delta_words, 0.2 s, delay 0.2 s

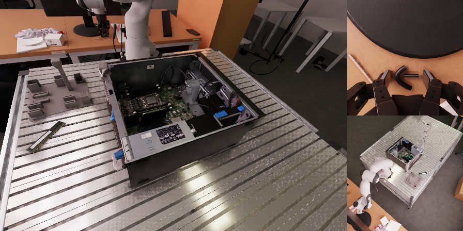R -501 570 1325, 1 100 0, 35 0 94, 56. Camera 585, 9 75 65, 99 -12 0

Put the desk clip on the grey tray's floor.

R up 2 tipaway 0 close 40
